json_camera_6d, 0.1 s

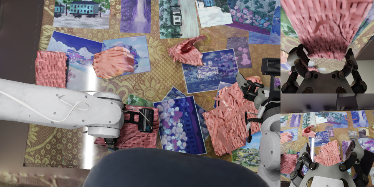R 316 -48 852, 4 -69 72, 100 5 -1, 121. L -81 104 1018, 1 20 98, -6 98 -20, 119. Camera 1029, 0 -21 -98
{"right": {"position": [0.316, -0.048, 0.852], "rotation": [0.031, -0.722, -0.691, 0.999, 0.048, -0.006], "gripper": 0.121}, "left": {"position": [-0.081, 0.104, 1.018], "rotation": [0.998, 0.058, -0.022, -0.062, 0.977, -0.203], "gripper": 0.119}}

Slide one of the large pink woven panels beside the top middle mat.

{"right": {"position": [0.316, -0.048, 0.852], "rotation": [0.031, -0.722, -0.691, 0.999, 0.048, -0.006], "gripper": 0.121}, "left": {"position": [-0.123, 0.115, 1.019], "rotation": [0.999, 0.034, -0.006, -0.034, 0.977, -0.209], "gripper": 0.117}}
